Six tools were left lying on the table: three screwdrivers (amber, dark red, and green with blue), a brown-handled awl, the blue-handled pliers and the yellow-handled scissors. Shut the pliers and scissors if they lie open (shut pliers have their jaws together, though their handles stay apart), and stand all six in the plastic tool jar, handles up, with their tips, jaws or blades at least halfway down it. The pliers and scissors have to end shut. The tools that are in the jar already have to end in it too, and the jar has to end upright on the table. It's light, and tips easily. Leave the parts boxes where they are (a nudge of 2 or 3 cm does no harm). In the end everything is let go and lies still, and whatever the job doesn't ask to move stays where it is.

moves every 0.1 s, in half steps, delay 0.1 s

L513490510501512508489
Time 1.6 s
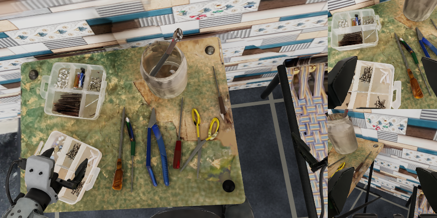C576 R562668278454529584588503547081e559676210 L427669264525560576595499470082e428668204

L527480520501522518489
L542482528503532525493
L552492532500536528500
L559502539500538528500e482474526
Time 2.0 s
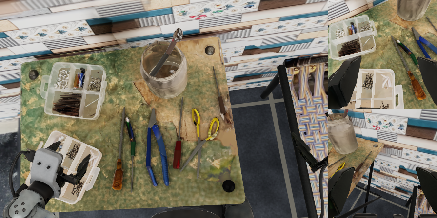C576 R562668278454529584588503547081e559676210 L432667268529562573590509457072e426666207

L565506542500538530500e483470534
L573512541498538526500
L573514543498536526500
L551514527497526518500
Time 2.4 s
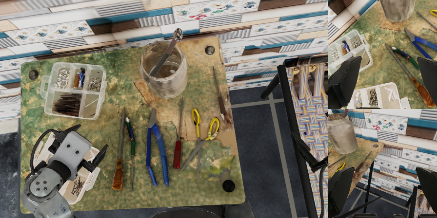C576 R562668278454529584588503547081e559676210 L443667275533567566575523439071e424661214

L549518525497524518500
L554518530497526520500
L547512527499522518500
L547522523495524520500
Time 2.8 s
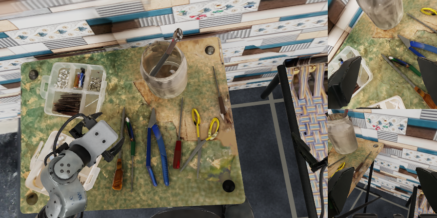C576 R562668278454529584588503547081e559676210 L453669281536571560561531427071e424658222

L555526528495528521500
L543516524497522518500
L542526520497522520500
L549526523497528522500
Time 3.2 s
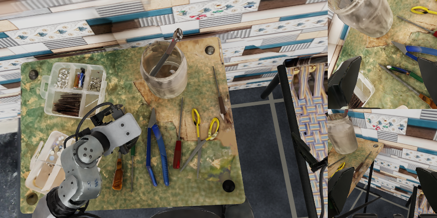C576 R562668278454529584588503547081e559676210 L462672284537577552545534417071e425655230

L561526527498536526500
L558532520496536528500
L551534509496536528500
L546532505496536526500
